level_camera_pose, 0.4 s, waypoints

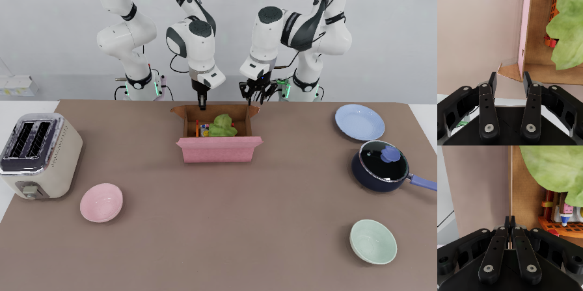R -51 809 765, -1 100 1, 3 1 -100, 4. L 153 760 751, 0 100 -2, -100 0 -9, 44. Camera 900, 1 81 58, 100 -2 0
R487702441499600501503501400004 L538690438500600498400500491044

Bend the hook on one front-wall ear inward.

R487702441499600501503501400000 L534690439499600499411499455070
